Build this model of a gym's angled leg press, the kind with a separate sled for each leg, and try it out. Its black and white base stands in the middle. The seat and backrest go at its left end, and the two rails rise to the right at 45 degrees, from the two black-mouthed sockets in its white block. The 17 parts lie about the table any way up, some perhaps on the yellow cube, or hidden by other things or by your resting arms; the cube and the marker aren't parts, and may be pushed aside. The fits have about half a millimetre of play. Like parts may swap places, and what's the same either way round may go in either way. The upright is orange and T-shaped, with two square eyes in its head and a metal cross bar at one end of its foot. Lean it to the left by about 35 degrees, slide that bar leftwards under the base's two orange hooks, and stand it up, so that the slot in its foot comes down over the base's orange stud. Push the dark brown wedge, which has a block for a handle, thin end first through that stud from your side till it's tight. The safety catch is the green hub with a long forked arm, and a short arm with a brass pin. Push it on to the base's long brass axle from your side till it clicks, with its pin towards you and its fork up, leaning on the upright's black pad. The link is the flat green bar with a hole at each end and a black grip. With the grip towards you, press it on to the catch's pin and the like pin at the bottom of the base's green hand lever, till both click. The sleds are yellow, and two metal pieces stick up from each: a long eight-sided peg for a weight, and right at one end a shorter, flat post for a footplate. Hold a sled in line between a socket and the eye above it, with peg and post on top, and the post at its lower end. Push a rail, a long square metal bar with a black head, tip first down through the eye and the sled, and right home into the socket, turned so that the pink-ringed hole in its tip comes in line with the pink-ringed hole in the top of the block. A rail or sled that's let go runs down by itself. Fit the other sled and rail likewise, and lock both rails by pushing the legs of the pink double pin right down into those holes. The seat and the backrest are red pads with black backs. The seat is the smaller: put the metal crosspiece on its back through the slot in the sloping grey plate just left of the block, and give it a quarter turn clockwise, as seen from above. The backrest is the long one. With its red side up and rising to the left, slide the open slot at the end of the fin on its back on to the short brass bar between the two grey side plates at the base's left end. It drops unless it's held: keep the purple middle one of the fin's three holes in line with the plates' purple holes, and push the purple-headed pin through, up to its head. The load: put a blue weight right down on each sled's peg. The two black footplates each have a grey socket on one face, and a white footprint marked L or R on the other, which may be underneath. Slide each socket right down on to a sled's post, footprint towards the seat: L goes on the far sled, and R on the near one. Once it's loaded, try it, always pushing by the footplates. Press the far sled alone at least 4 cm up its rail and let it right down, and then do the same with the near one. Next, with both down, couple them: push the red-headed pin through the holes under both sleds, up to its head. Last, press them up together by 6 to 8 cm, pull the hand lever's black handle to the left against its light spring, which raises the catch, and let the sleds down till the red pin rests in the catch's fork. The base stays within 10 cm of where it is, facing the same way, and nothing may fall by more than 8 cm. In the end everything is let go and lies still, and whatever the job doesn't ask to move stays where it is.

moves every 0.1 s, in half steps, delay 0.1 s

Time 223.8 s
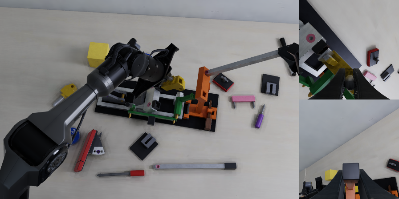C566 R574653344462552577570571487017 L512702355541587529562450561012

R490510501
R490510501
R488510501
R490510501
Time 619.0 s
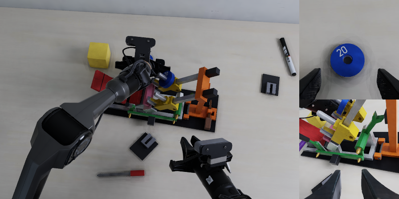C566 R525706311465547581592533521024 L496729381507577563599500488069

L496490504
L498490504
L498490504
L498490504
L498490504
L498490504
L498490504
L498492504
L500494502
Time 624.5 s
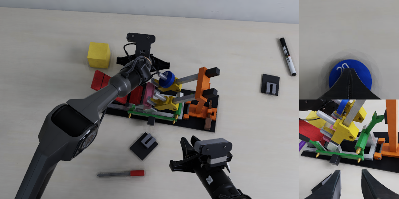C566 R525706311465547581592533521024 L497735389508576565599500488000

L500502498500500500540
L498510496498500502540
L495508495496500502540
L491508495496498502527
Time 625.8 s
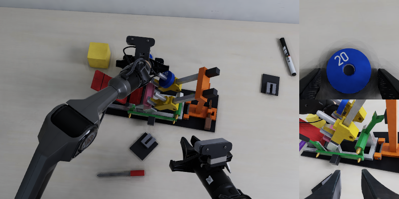C566 R525706311465547581592533521024 L496736386507577563599500488069

L497442474
L500452480
L496466486
L495476493
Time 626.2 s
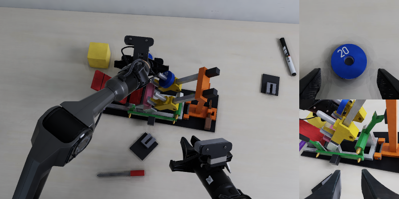C566 R525706311465547581592533521024 L495731383508576564599499488069

L496480496
L498480496
L498480496
L498480498
L498480498
L498480498
L498480498
L498480498
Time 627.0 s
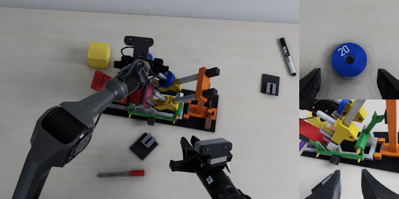C566 R525706311465547581592533521024 L495730383508577564599499489069

L498482498
L500486498
L500494498
hold
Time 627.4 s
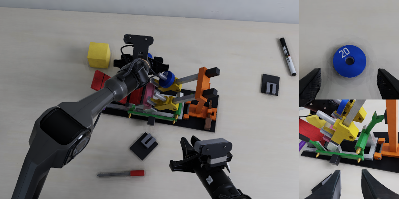C566 R525706311465547581592533521024 L495728383508576565599499489069

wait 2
L498502498498508502500
L498504498498514502500
L500504500498520502500
L500502504498524498500
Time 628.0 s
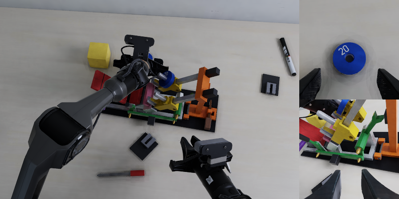C566 R525706311465547581592533521024 L495728382509577563599502484069

L499498508500522496500
L497496508502522496500
L499494510504520496500
L499492510506518497500
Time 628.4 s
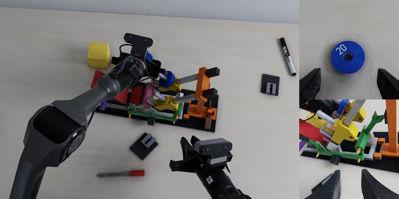C566 R525706311465547581592533521024 L495729382516578561596501473069

L501492510505514495500
L501492510505510495500
L501492510504506496500
L501492508
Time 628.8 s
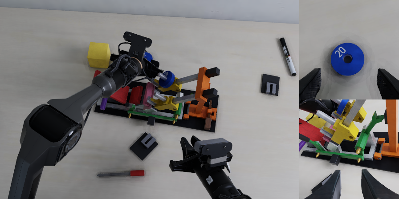C566 R525706311465547581592533521024 L494729382521577560594502465069

L501494508
L501494508
L501494508
L501492508
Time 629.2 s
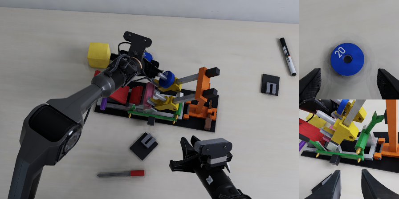C566 R525706311465547581592533521024 L494729382522577560593502464069

L501492508
L501494508
L501494508
L501494508
L501494508
L501492508
L501494506
L500496504
L502496504
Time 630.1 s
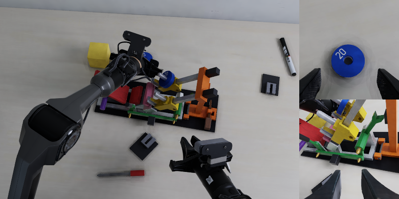C566 R525706311465547581592533521024 L494728383522577560593501464069

L502496504
L500496502
L500496502
L500496502
L500498502
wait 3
L501510512
L505520522
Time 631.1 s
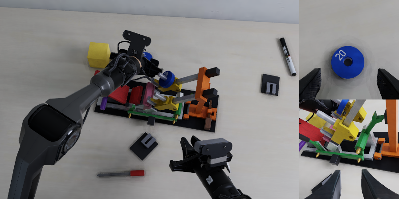C566 R525706311465547581592533521024 L494728383523576561593500464069

L504520520
L504528518
L504530516
L504524514
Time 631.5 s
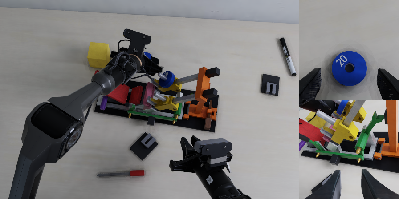C566 R525706311465547581592533521024 L495730386523576561593500465069

L506522513
L506520513
L506520513
L505524511
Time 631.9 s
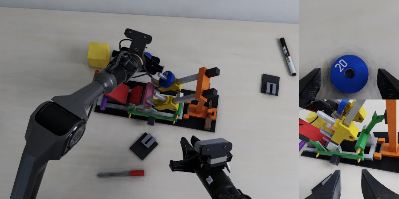C566 R525706311465547581592533521024 L496732388523576561593500464069

L503524512
L503524512
L503520508
L500516504
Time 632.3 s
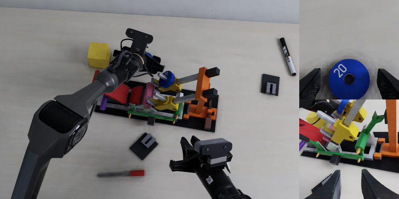C566 R525706311465547581592533521024 L496734390524575561593500464069

L500512502500500502460
L500512502500500502460
L500512500498500502460
L500512500498500502463
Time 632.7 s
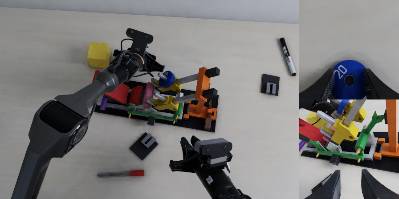C566 R525706311465547581592533521024 L496734390523575561593500464030

L500512500498500502476
L500512500498500500494
L500512500
L500512500
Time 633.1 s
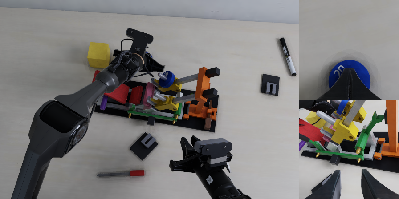C566 R525706311465547581592533521024 L496734390523575561593500464000

L500512500
L500512500
L500510502
L500508502
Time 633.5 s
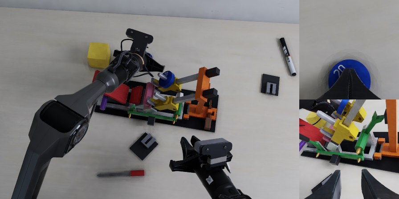C566 R525706311465547581592533521024 L496735390523576561593500464000

L500508502
L500508502
L500506500
L500506500
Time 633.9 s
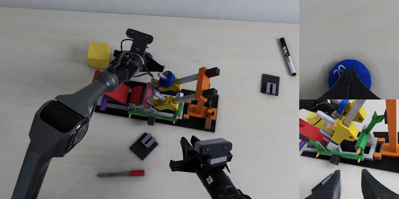C566 R525706311465547581592533521024 L496735390523576561593500464000

L500504500
L500504500
L500504500
L500504500
L500504500
L500504498
L500504498
L500504498
L500504498
L500504498
L500504498
L500504498
L500504498
L500504498
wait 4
L500502498500500502540
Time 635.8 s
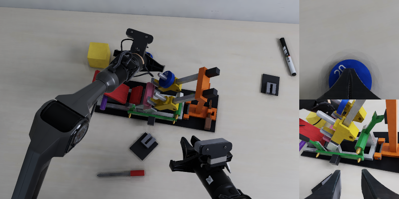C566 R525706311465547581592533521024 L496735390524576561593500464000

L500502498500500502540
L500506498498498502540
L498508496498498502540
L496508496498498502529
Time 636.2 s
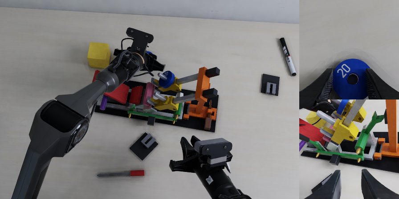C566 R525706311465547581592533521024 L497734391524575562593500464048

L496508496498500502515
L498504496
L500496498
L500492498
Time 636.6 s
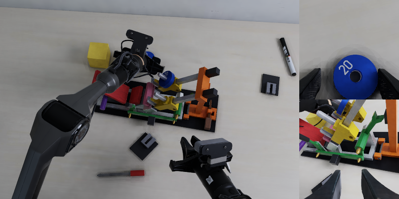C566 R525706311465547581592533521024 L496736390523576561594501465069

L500492498
L497478488
L493462477
L491450471
